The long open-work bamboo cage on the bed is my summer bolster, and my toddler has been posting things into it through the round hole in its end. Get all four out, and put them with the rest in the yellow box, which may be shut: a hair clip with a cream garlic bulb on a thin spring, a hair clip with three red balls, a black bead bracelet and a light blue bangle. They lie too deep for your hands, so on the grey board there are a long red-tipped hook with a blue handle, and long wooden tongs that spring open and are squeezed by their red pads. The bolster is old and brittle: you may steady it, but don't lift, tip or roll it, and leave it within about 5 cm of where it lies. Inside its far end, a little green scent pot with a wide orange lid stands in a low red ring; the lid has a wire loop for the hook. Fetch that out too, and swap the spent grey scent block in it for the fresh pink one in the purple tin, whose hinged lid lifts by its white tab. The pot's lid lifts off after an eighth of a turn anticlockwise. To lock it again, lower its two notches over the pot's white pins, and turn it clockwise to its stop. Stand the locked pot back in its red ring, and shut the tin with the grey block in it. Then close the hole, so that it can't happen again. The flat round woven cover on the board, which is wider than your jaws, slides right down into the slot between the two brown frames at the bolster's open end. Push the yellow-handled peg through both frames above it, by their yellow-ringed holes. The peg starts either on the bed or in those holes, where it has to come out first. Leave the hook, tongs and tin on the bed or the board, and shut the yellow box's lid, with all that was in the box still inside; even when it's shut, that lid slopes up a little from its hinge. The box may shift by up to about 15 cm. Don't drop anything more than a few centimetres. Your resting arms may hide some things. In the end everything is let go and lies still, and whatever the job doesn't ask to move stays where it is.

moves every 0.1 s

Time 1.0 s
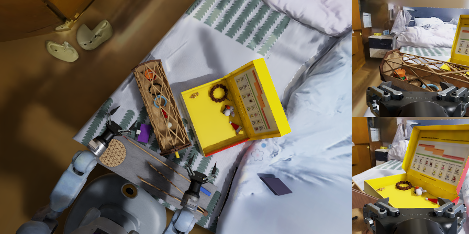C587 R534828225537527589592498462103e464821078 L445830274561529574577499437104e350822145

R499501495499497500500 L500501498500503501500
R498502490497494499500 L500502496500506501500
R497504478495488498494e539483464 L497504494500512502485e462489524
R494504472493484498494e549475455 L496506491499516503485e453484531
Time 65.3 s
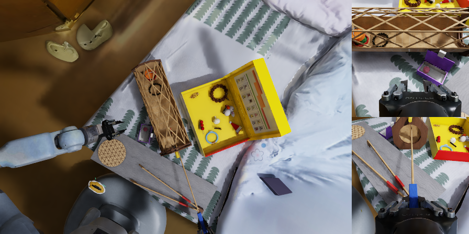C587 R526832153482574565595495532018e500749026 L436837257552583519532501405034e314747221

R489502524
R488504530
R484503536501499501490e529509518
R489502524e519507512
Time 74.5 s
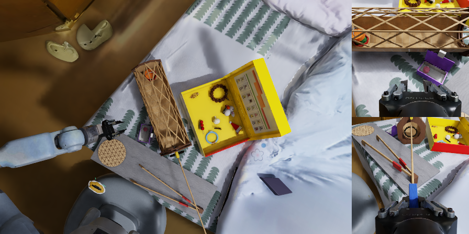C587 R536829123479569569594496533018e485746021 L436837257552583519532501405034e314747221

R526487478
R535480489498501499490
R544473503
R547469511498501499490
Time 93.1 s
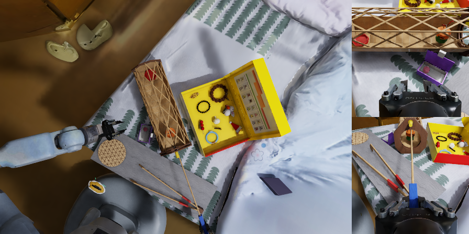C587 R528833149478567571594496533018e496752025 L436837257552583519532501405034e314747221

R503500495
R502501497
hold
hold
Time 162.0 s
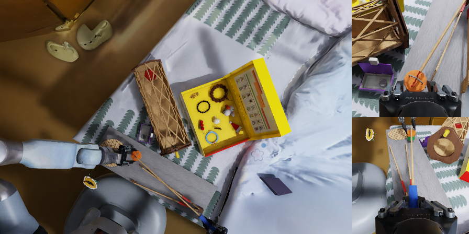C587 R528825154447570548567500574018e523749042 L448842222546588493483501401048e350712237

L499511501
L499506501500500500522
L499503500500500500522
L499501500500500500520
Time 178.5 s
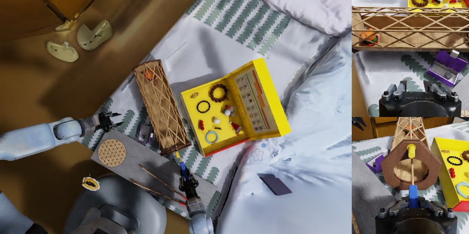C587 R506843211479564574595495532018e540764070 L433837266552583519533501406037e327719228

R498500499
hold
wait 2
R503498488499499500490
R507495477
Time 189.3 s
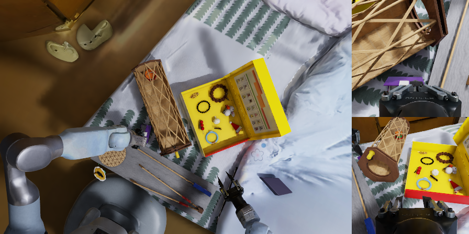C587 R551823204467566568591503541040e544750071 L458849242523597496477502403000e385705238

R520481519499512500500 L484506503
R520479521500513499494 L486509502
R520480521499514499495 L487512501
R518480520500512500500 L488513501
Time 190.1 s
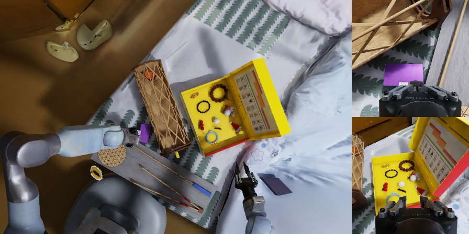C587 R568809219493568573600503506029e545754076 L451856243523597496477501403000e382709239

R521480521499513500495 L498507501
R520481520499512499500 L498505501
R528477521498516498494 L498493500
R532473525498519498495 L497482499500499500500
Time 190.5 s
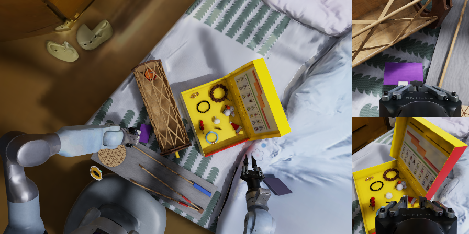C587 R576801227508569572599505485024e549744083 L450856243523597496477501403000e382709239

R531471526498518498491 L492477489500496497515
R528475523498515498494 L487479479499494494515e459492498
R525481518498513499500 L483485472498494495514e457497498
R523482517499513499494 L484486471498494494523
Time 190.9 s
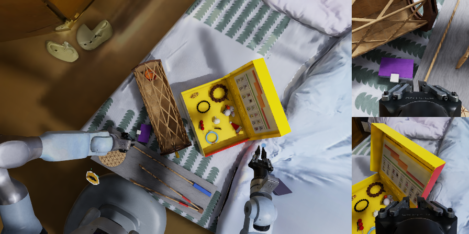C587 R588791237526571566592503461015e551732097 L445848236530595498486502401015e367705238

R524481517499514499495 L484484469498493493520
R523481519499513499500e499482532 L480486468498493493515
R524479520499514499500e498479536 L485495474499495495512
R528479519498515499500 L489504480499496496509
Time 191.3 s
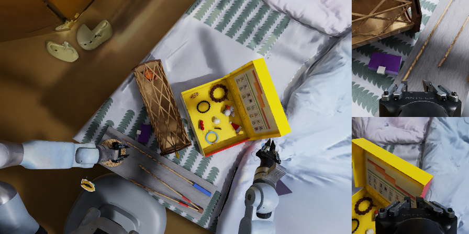C587 R596783244538572558583502444012e551726110 L439844227538592500495502400035e354705236

R524480518498514499500 L492507486499497497507e483514501
R522482516499513499494 L493509490e489513502
R520485514500511499494 L498509495
R517487511499509500500e491482526 L501507499
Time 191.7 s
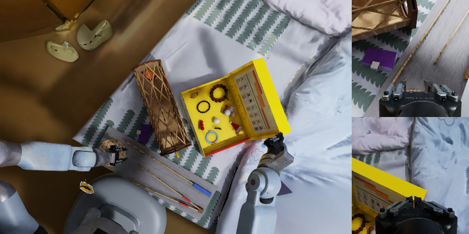C587 R603777251547573550573501431003e549722123 L437848223540592499497500400038e351709237

R515490508499508500500e491481523 L501506501
R515489506499506498500 L501504501
R511494503500504499500 L501503500
R507496503500504500496 L501502501
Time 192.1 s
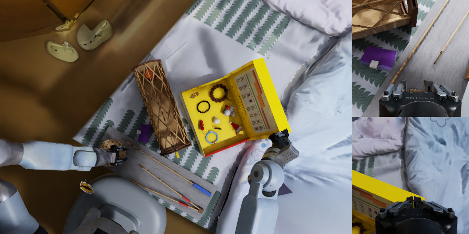C587 R608774253550573547567501426001e546717129 L437849223540592499497500400038e351710237

R506496503499504500500e493489512
R505496505499503499500e492487513
R508494503499503499500
R508496503500504500500
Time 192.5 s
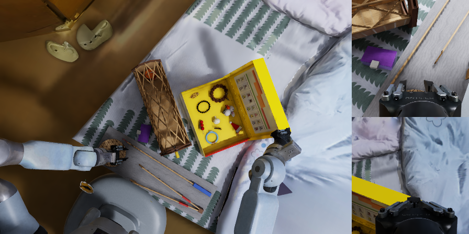C587 R609772255552573544564500423000e544714134 L437849224540592499497501400039e352710237

R506497502500503499500
R503500501e496494505
R502502500e497494503
hold
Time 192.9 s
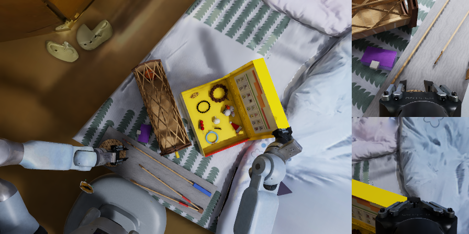C587 R610772255553573543563500422000e543713135 L437849223540592499497501400039e352711237

hold
hold
hold
R504506503
R508512506
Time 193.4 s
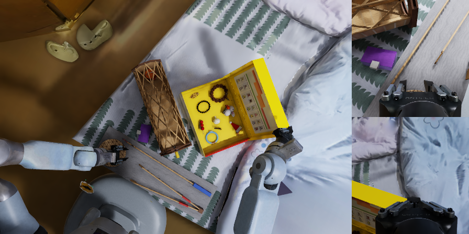C587 R611772256553573543563500422000e542713137 L437849224540592499497501400039e352711237

R514524508
R519531510499502500500
R521533510
R520533509
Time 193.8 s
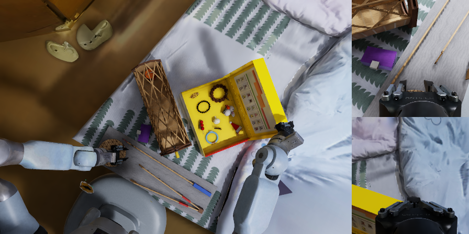C587 R617783261554573543563500422000e540719145 L437849224540592499497501400039e352711237

R520533507
R515525504e491512520
R510521501
R509518501
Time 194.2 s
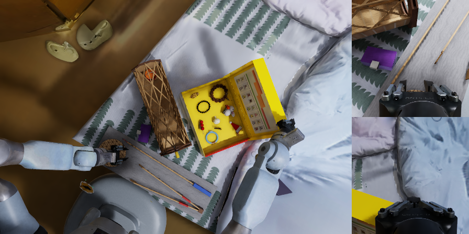C587 R621791264554573543562500422000e537724152 L437849224540592499497501400039e352711237

R491511495
R474501489
R462495487
R470499494
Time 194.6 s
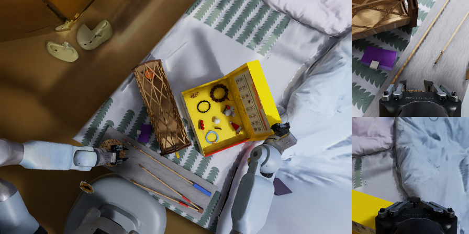C587 R615791260555572542561499420000e541720144 L437849224540592499497501400039e352711237

R470502494
R465502491
R458502488
R469504492
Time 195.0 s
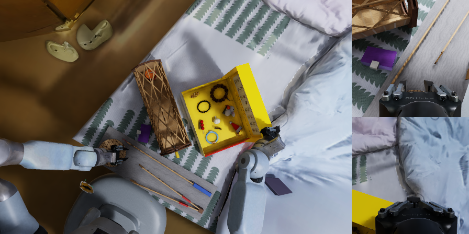C587 R604789256555572542561500421000e543716136 L437849224540592499497501400039e352711237

R469507492
R466508489
R460507487
R472505492
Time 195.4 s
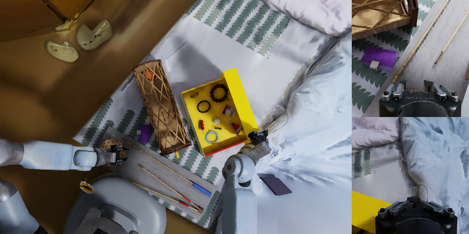C587 R592791252555573542561499421000e545715131 L437849224540592499497501400039e352711237

R473507492
R470508489
R462511487e505508490
R473508492e505510493
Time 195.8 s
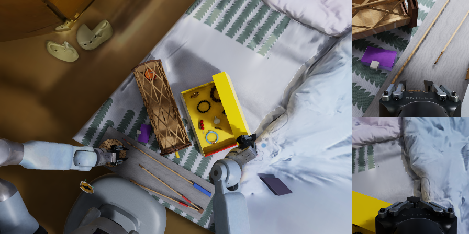C587 R581793248555573542561499421000e546716128 L437849224540592499497501400039e352711237

R475512492
R472514489499500501500
R465518487
R476513492
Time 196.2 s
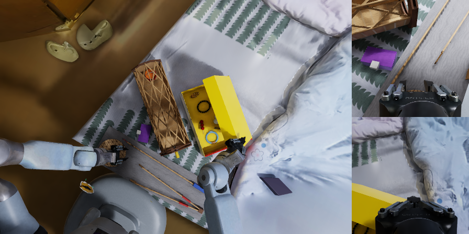C587 R571797245554573542561500421000e547718127 L437849224540592499497501400039e352711237

R477515491e503510499
R475519489e503513499
R466525488
R477517492
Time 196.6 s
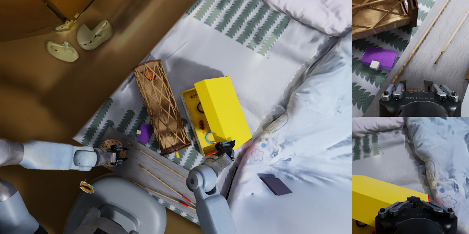C587 R562804242554573542561500421000e547721127 L437849224540592499497501400039e352711237

R479517492
R478522491
R470530488
R479520492
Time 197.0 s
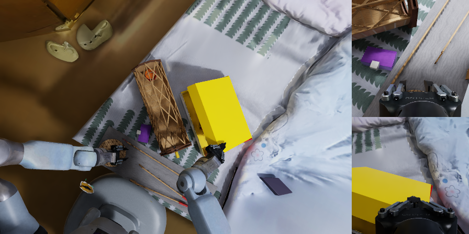C587 R553811239554573542561500421000e547724129 L437849224540592499497501400039e352711237

R482521493
R482525493
R476534489
R484524492
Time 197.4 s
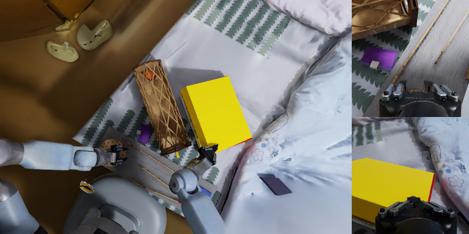C587 R546820236554573542561500421000e547727133 L437849224540592499497501400039e352711237

R486524493
R485528494
R481537491
R487526493
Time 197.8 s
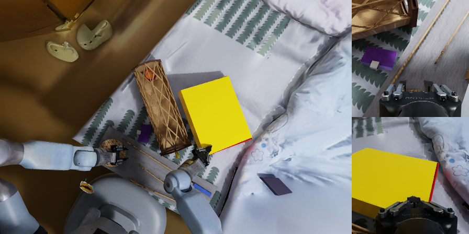C587 R541831235554573542562500421000e546732137 L437849224540592499497501400039e352711237

R490525494
R489528496
R489532495
R492526496
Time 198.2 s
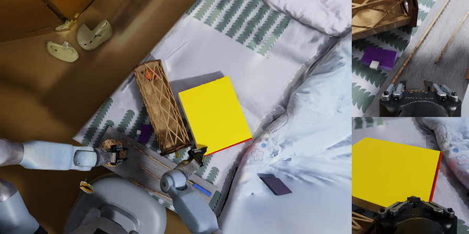C587 R537840233554573542562500421000e545737141 L437849224540592499497501400039e352711237

R496519498499500501500
R496517498
R499510498
R499505498
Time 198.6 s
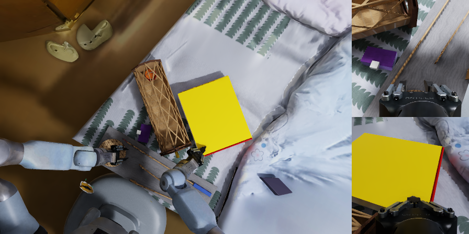C587 R536844234553574542562500421000e544738142 L437849224540592499497501400039e352711237

R502488498
R505471499499498500500
R500465499500492500514
R491473497499487500506
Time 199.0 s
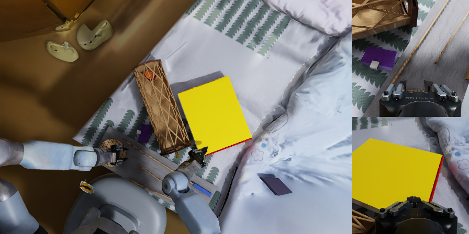C587 R536835233550574544567499426004e546733136 L437849224540592499497501400039e352711237

R482483492498483501506
R479484492498481501500e509492468
R479484490497480501505e509494466
R477484490498480501505
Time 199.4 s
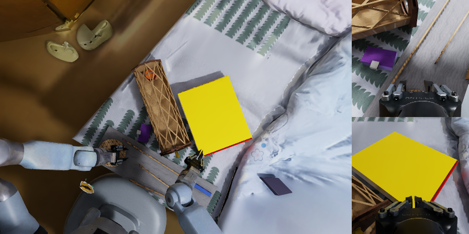C587 R528829230535577553585497447007e549729124 L437849224540592499497501400039e352711237

R478483492498480501507
R477485490497480501505
R479484491498481500507
R479484490498480500505
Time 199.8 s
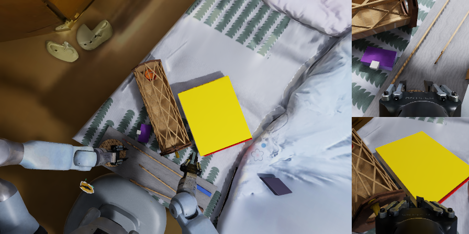C587 R519823227518579558597497474014e551725113 L437849224540592499497501400039e352711237

R479485490498480501507e501498471
R481484491498481501505e500498474
R480484492498481501507
R481483492498481500505
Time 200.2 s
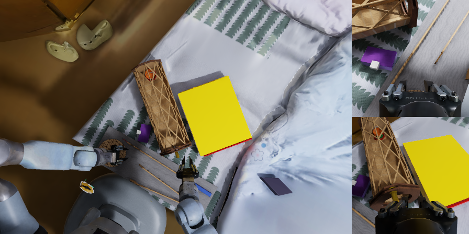C587 R510817223500581558600498503021e551723104 L437849224540592499497501400039e352711237

R484487492498483500507
R485489493499485501505
R486494495499486501505e497483499
R488497496498488500500e496479505
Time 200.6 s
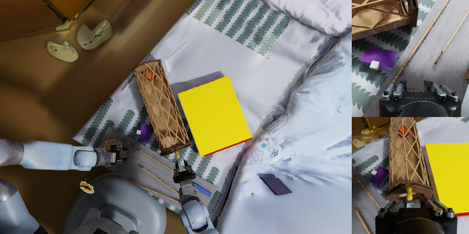C587 R502813220486582555597500525028e550720101 L437849224540592499497501400039e352711237

R492499497498490499500
R496500499499494499500
R500504500e496486506
R500506501e495483509
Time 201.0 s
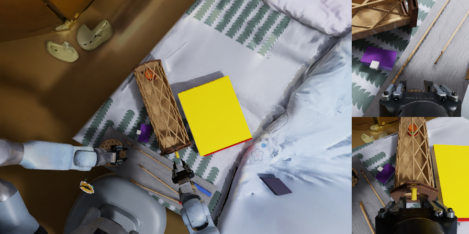C587 R500814220482583553595500532028e549715103 L437849224540592499497501400039e352711237

R501507500
R501508500
R500508501e497489509
R500507500e495485510
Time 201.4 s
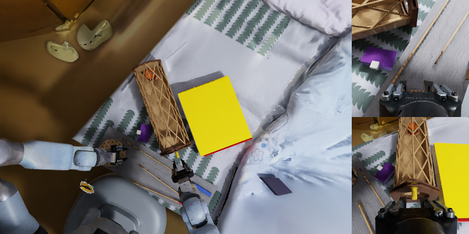C587 R500816221482583553595500532028e548712106 L437849224540592499497501400039e352711237

R502503500
hold
hold
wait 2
R500506503500499500500
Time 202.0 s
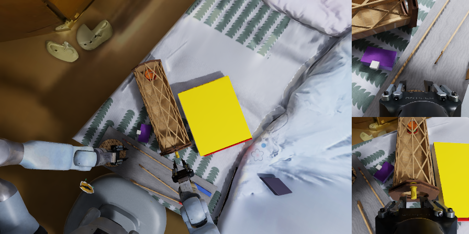C587 R500817221482583553595499533028e547710108 L437849224540592499497501400039e352711237

R500512506
R499516507
R498515507
R499512507e497496517
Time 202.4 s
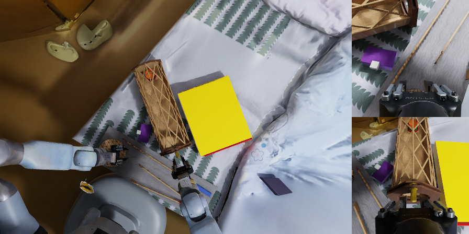C587 R500822223482583552594499533028e547710113 L437849224540592499497501400039e352711237

R499510506e496494515
R501506502500500500471
R501502501500500500471
R500502499500500500480
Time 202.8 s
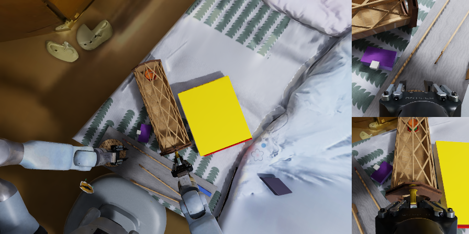C587 R500824225482583553594499534013e546709117 L437849224540592499497501400039e352711237

R500502499500500500487
R500502499500500500487
R500502499500500500487
R501502495
R503502490
R505502485
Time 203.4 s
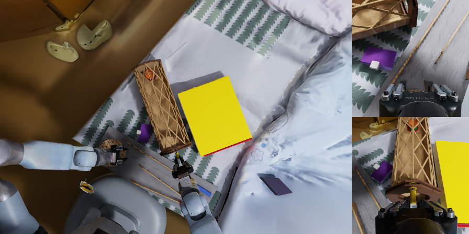C587 R500824224482583553594499534013e546709115 L437849224540592499497501400039e352711237

R506501482
R506500481
R505499483e499496484
R503499486e498494487
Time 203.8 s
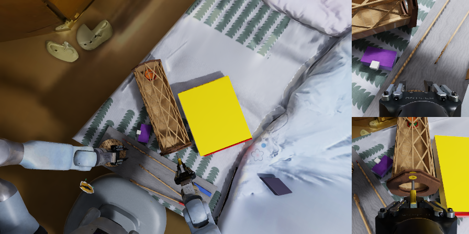C587 R503824217482583553594499534013e547709108 L437849224540592499497501400039e352711237

R501498492
R501498493
R501497493
R502498492
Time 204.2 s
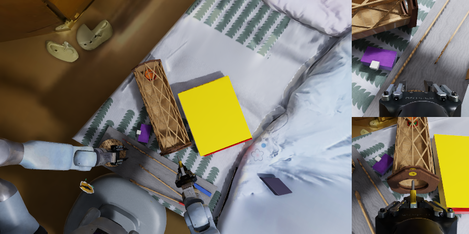C587 R504823214482583553594499534013e547708104 L437849224540592499497501400039e352711237

R501498493
R502498492e498494494
R502498492e497493495
R501499496
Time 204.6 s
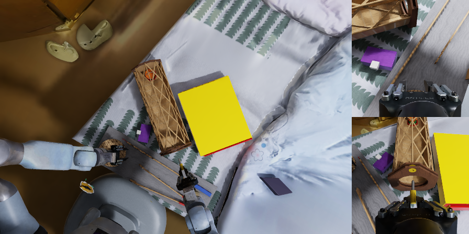C587 R505823211482583553594499533013e546707101 L437849224540592499497501400039e352711237

R499499499
hold
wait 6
L500503500
L499506500
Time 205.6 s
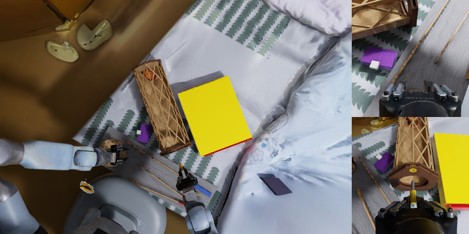C587 R504822211482583553594499534013e546707101 L437850224540592499497501400039e352711238

L499506500
L499507500
L499508500
L499507500
